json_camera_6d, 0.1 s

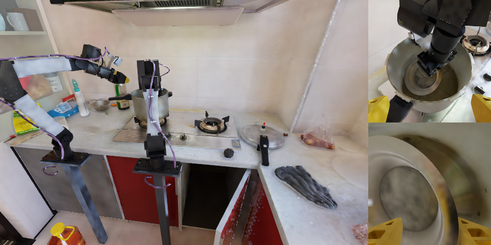R -183 -123 1073, 7 74 67, 98 8 -19, 46. L -329 -242 900, 72 11 68, 60 37 -71, 78. Camera 542, 0 -88 -48
{"right": {"position": [-0.183, -0.123, 1.073], "rotation": [0.193, -0.669, 0.718, 0.979, 0.081, -0.188], "gripper": 0.046}, "left": {"position": [-0.329, -0.242, 0.900], "rotation": [0.333, -0.921, -0.200, 0.604, 0.371, -0.705], "gripper": 0.078}}

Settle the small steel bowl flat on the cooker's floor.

{"right": {"position": [-0.179, -0.164, 1.041], "rotation": [0.184, -0.702, 0.688, 0.978, 0.060, -0.201], "gripper": 0.046}, "left": {"position": [-0.329, -0.242, 0.900], "rotation": [0.334, -0.921, -0.200, 0.604, 0.372, -0.705], "gripper": 0.079}}
